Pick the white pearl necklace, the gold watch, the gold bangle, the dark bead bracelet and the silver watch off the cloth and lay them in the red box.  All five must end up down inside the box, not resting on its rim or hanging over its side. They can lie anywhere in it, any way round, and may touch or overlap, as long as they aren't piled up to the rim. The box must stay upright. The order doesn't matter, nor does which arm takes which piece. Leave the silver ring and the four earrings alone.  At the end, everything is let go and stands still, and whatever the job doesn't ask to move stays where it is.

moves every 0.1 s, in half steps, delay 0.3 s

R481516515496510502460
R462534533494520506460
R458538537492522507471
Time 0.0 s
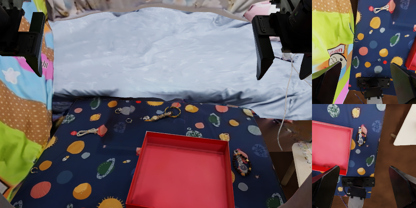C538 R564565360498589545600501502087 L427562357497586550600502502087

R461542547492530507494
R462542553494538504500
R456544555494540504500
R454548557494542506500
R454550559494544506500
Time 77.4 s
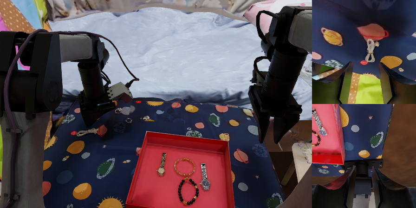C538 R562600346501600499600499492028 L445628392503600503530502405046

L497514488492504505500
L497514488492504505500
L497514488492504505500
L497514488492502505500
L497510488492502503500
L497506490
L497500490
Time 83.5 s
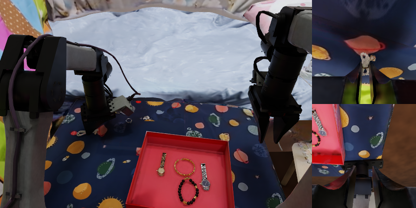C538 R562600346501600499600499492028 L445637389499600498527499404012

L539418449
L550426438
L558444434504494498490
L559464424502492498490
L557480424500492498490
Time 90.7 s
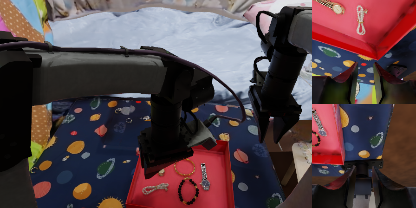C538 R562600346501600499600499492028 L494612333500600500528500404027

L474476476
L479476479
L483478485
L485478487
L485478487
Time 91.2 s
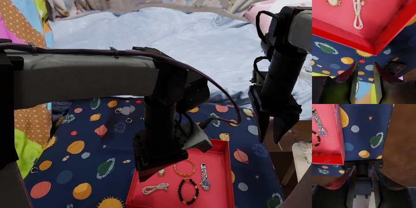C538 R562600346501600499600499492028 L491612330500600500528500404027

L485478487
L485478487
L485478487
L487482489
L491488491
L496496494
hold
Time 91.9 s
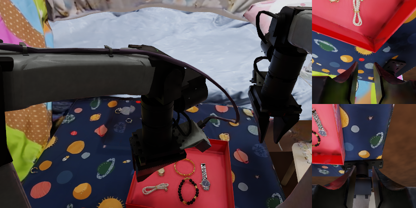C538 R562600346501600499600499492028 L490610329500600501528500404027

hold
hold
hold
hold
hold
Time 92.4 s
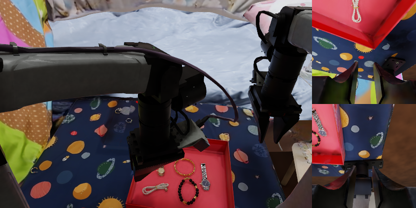C538 R562600346501600499600499492028 L489609328500600500528500404027

hold
hold
hold
hold
hold
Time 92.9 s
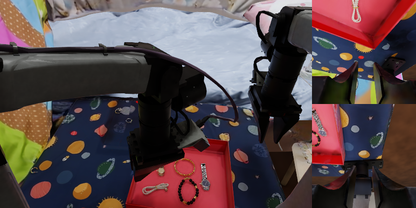C538 R562600346501600499600499492028 L489609328500600500528500404027

hold
hold
hold
hold
hold
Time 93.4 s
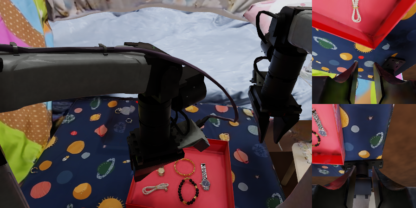C538 R562600346501600499600499492028 L489609328500600500528500404027

done
